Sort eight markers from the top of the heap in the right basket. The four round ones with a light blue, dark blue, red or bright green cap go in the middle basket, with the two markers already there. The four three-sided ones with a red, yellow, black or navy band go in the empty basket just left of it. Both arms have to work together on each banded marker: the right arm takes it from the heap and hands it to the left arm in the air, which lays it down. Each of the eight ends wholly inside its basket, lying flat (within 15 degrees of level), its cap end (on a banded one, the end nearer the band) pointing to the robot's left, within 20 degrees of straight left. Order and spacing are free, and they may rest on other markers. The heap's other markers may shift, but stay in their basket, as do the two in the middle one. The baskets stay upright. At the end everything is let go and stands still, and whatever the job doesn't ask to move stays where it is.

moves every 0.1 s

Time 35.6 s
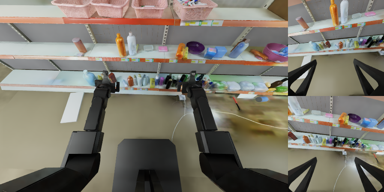C561 R574630348509553584599486499099e580607230 L441629348492551585599516499099e433607231

R507484497 L502485496501501501500
R515469494501500502500 L504471492501502503500
R524450492504500502500 L507452490504503504500
R534447488503502500500 L506448487505504505500
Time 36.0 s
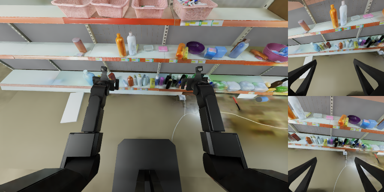C561 R578618346506554584599489500099e584606229 L443617346492551586598518498099e433607230

R531446488503502501500 L506448486505505505500
R527446488504501502500 L507448486504504505500
R527445489504501501500 L507447487504504505500
R530445489504501500500 L509446487505505505500
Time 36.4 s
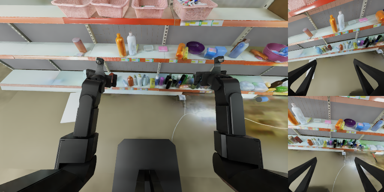C561 R587600341504554584600493500099e592604228 L446600340494549587597524493099e430606230

R529442491504501501500 L507445488506504505500
R529440493504501500500 L509442490507505504500
R528435496507501500500 L510440492507505504500
R528435494506501501500 L508440491506504505500
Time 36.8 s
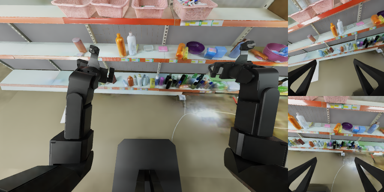C561 R596581336502553585600496501099e601599230 L448581336495546588595529490099e426605234

R528439492505501501500 L510441490506505504500
R528437493506501500500 L509441490507505504500
R528438492505501501500 L508442489507504505500
R528439492505502501500e539467510 L508443488506504505500
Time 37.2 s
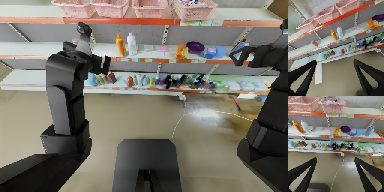C561 R605560333499551586600500501099e611591235 L451562331498543590593534486099e422600246

R528439492505502501500e544461506 L510443488506505504500
R527442490503501498500 L508443489507504505500
R516460495504501499500 L505463493506503503500
R507480499504501500500e509490501 L500485496504503508500
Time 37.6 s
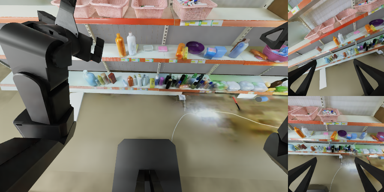C561 R613543330501548588600499500099e623580237 L452544329499537593590540485099e410588259

R501496500e505495497 L505503497
R501498499 L504503498
L504503498
L504503498
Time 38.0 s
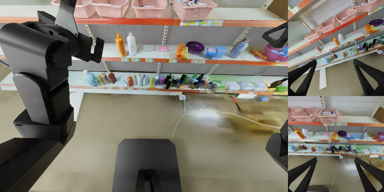C561 R613542330501547588600500499099e623580237 L453544329499537593590540485099e410588259

L503502498
L502501499
hold
hold
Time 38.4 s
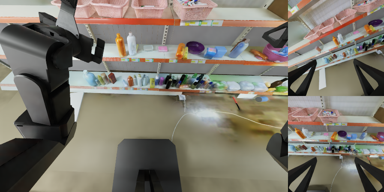C561 R613542330501548588600499500099e624579237 L453544328500537593591540484099e410589259

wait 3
B505501501
B509502500
B514504500
B518505500
B520506500
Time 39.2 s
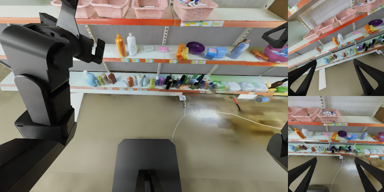C560 R613541332502548588600499498099e622577238 L453543332501537593590540483099e409587263

B520506500
B521506500
B520506500
B520506500
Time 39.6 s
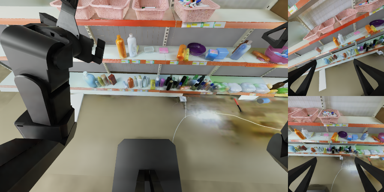C561 R615542331502548588600499498099e623579237 L455544332502537593590540482099e410588263

B520506500
B520506500
B520506500
B520506500
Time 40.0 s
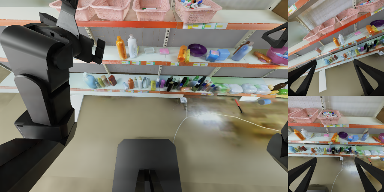C561 R611542336500548588600499501099e622579242 L451544333499537593591540485099e408589263

B520506500
B521506500
B521506500
B521506499
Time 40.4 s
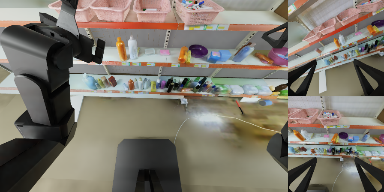C560 R612540335499548588600499501099e624577242 L452542330498537593591540486099e410587260

B520506500
B520506500
B520506500
B520506500
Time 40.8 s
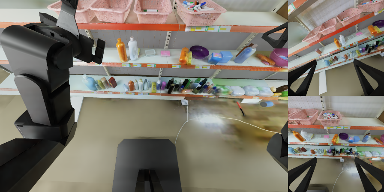C560 R612537336500548588600499500099e623574243 L452539333499537593591540485099e410583264

B520506500
B520506500
B520506500
B520506499
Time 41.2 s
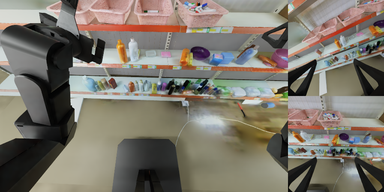C560 R613540333500548588600499500099e623576239 L453542330500537593591540484099e410586261

B520506499
B520506500
B520506500
B521506500
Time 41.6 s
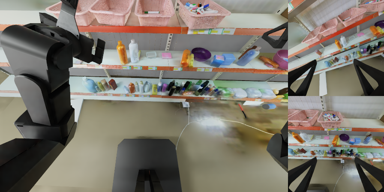C560 R612543333501548588600499499099e622579239 L452545332500537593590540484099e409589262

B521505500
B521505500
B520506500
B520506500
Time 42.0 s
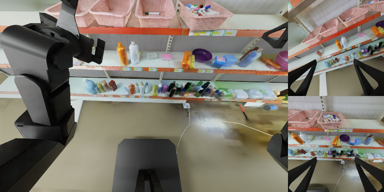C560 R618541335500548588600499500099e629578242 L458543332499537593591540485099e415587262

B520506500
B520506500
B520506500
B520506500
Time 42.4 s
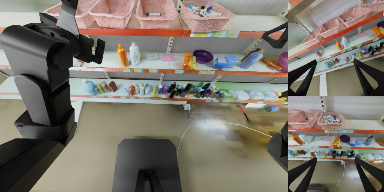C560 R612546331501548588600499499099e622583237 L452548330500537593590540484099e408592260

B520506499
B520506499
B520506500
B520506500
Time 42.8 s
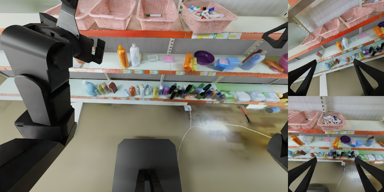C561 R612543333500548588600499500099e623579239 L452545330499537593591540485099e409589260

B520506500
B521506500
B521506500
B521506500
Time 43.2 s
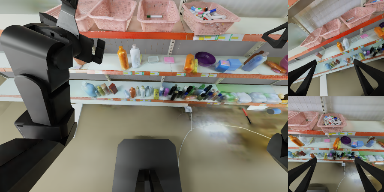C560 R610546335501548588600499499099e621583242 L450548334500537593590540484099e407593264

B520506500
B520506500
B520506499
B520506500
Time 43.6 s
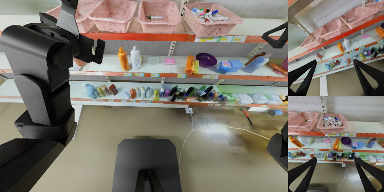C561 R616541333502548588600499498099e625578239 L456543333501537593590540483099e412587265

B520506500
B520506500
B520506500
B520506500
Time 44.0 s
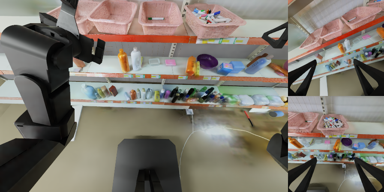C560 R612542333500548588600499500099e623578240 L452544332500537593590540484099e409588262

B520506500
B520506499
B520506499
B520506500
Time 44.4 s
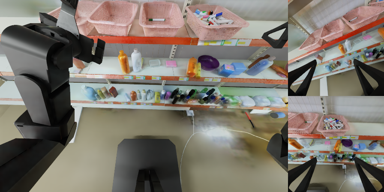C559 R613542333501548588600499499099e622579240 L453544333501537593590540483099e409589264

B521506500
B521506500
B521506500
B520506500
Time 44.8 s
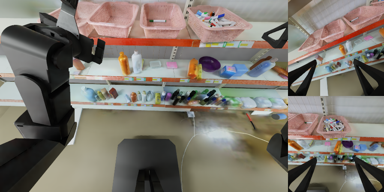C561 R613542334500548588600499500099e624579240 L453544331500537593591540484099e410588262

B520506500
B520506500
B520506500
B520506500
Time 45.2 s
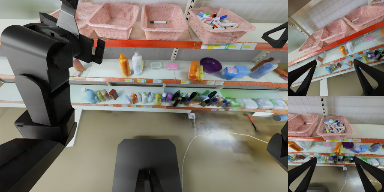C560 R612543333501548588600499499099e622579239 L452545332501537593590540484099e409589263

B520506499
B520506499
B520506500
B520506500
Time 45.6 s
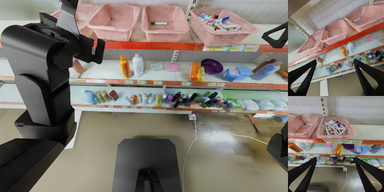C561 R608541332501548588600499499099e617577238 L448543331501537593590540483099e404587262

B520506500
B520506500
B521505500
B521505499
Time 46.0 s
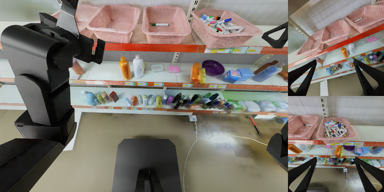C560 R613540336500548588600499501099e624577243 L453542333499537593591540485099e410586263

B521506499
B520506500
B520506500
B520506500
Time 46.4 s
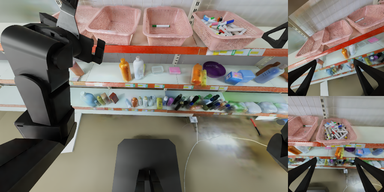C560 R610542337501548588600499499099e620579243 L450544336500537593590540484099e407588266

B520506500
B520506500
B520506500
B520506499
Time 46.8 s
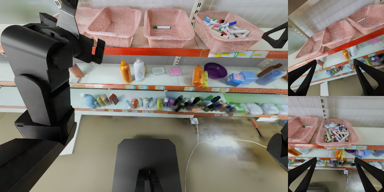C560 R613541331501548588600499499099e623577237 L453543330500537593590540484099e410587260

B520506500
B520506500
B520506499
B520506499
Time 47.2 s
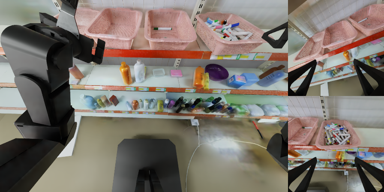C560 R614540333501548588600499500099e624577240 L454542332500537593590540484099e411587262

B521506500
B521506500
B521506500
B520506500
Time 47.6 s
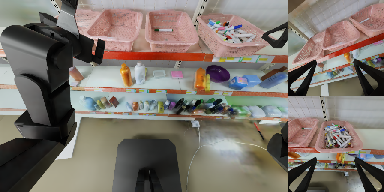C560 R615540339500548588600499501099e626576246 L455542336499537593591540485099e412586266

B520506499
B520506499
B520506500
B520506500
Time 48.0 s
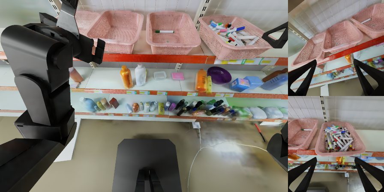C561 R613543333500548588600499500099e624580239 L453545331500537593590540484099e410589261

B520506500
B520506500
B520506499
B520506499
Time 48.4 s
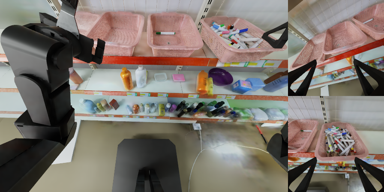C560 R612542333500548588600499501099e623579240 L452544330499537593591540485099e410588260

B520506500
B520506500
B520506500
B521506500
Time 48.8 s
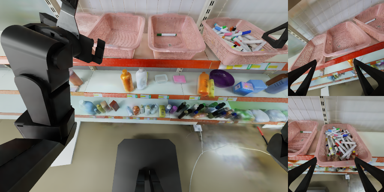C560 R612540336500548588600499500099e623577243 L452542334500537593590540484099e409586265

B521506500
B521506500
B520506499
B515504499
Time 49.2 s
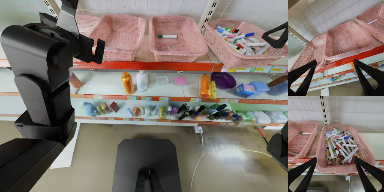C561 R613543333500548588600499500099e624580239 L453545331500537593590540484099e410589261

B510503500
B506502500
hold
hold
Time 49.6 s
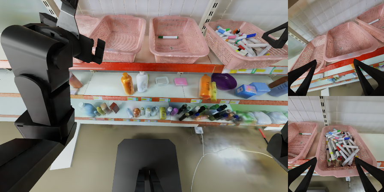C561 R612540329501548588600499499099e623577235 L452542328501537593590540484099e409586258

hold
hold
R499502509499496496460
R498504517497492492460
R501506524495490490460e528463501
